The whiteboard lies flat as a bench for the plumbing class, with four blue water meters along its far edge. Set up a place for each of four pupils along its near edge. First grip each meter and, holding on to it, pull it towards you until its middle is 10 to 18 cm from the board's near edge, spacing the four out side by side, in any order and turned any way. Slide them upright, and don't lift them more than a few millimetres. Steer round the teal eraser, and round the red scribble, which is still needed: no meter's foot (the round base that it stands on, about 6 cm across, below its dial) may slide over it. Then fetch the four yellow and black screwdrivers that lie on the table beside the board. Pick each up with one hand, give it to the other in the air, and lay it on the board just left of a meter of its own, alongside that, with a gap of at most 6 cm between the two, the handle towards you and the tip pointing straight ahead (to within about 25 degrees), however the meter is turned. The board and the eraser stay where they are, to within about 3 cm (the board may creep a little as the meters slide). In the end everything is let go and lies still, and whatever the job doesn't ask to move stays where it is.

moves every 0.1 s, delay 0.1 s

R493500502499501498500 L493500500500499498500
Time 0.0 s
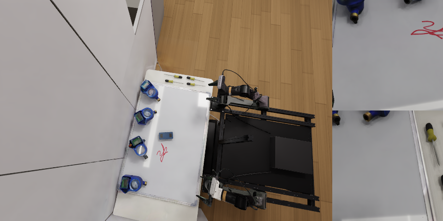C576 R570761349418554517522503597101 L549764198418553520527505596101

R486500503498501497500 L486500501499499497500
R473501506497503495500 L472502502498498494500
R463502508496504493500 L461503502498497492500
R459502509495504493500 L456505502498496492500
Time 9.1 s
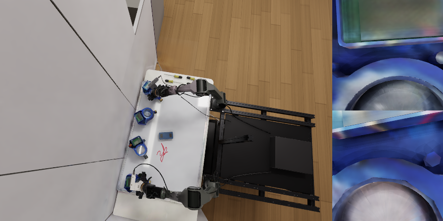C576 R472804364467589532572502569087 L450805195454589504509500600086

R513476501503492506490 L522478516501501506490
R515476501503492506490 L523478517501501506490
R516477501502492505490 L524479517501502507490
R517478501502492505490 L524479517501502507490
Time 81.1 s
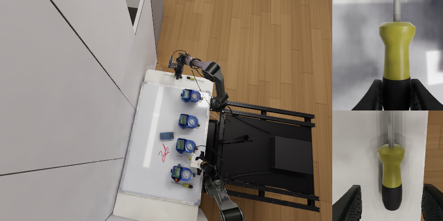C576 R522813406497600499521501598046 L555813233477595522517482597020

R499515499 L499507501
R499513498 L498506500
R498512498 L498505499
R498513498 L498506499
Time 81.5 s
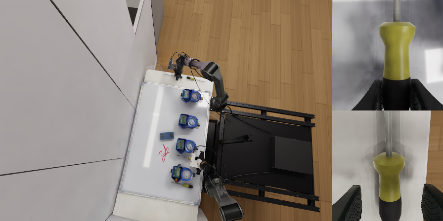C576 R521817406497600500521501598046 L555816234478595523517481597020

R499513498 L498506499
R499512498 L498506499
R499512498 L498506499500499499490
R499510497 L498504499
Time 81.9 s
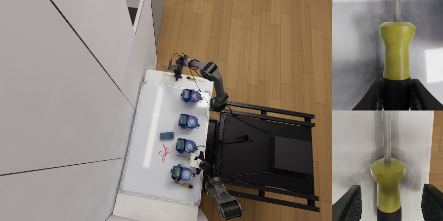C576 R521820406497600500521501598046 L555818234478595523517481597020

R499507497 L499502499
R499505497 L499501499
R499504497 L498501499
R499504497 L498501499
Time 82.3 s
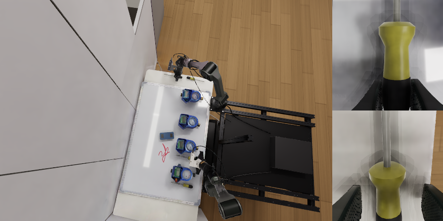C576 R521821406497600500521501598046 L555819234479595523517481597020

R499504497
R499503498
R499501499
R500501499
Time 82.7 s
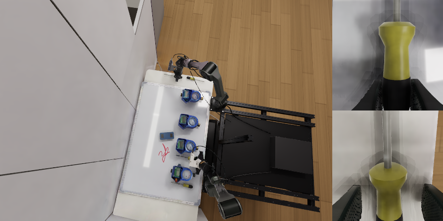C576 R521822406497600500521500598046 L554819234479595523517481597020

hold
hold
hold
hold
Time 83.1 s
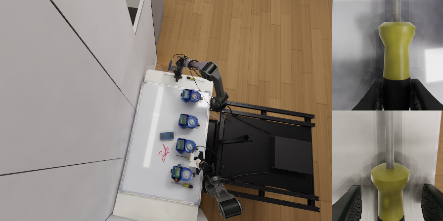C576 R521822406497600500521500598046 L554819234479595522517481597020

R500499500500500500460 L500500500500500500518
R500499500500500500460 L500500500500500500518
R500499500500500500469 L500500500500500500514
R500499500500500500482
